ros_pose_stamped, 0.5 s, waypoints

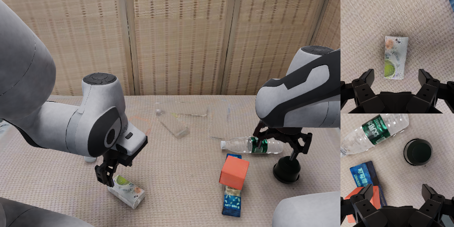R 319 -288 152, 1 0 -100, -51 -86 -1, 85. L 292 174 109, -1 1 -100, -84 54 1, 76. Camera -156 42 725, 75 -3 -66, -4 -100 0
right_pose: {position: {x: 0.3194, y: -0.2879, z: 0.1516}, orientation: {x: -0.964, y: 0.265, z: -0.007, w: 0.002}}
right_gripper: {position: 0.0850}
left_pose: {position: {x: 0.2916, y: 0.1743, z: 0.1090}, orientation: {x: 0.479, y: -0.878, z: -0.006, w: 0.002}}
left_gripper: {position: 0.0760}

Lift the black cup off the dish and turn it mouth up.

right_pose: {position: {x: 0.3365, y: -0.3530, z: 0.1346}, orientation: {x: -0.966, y: 0.259, z: 0.001, w: 0.001}}
right_gripper: {position: 0.0849}
left_pose: {position: {x: 0.2920, y: 0.1686, z: 0.0760}, orientation: {x: 0.455, y: -0.890, z: 0.001, w: -0.001}}
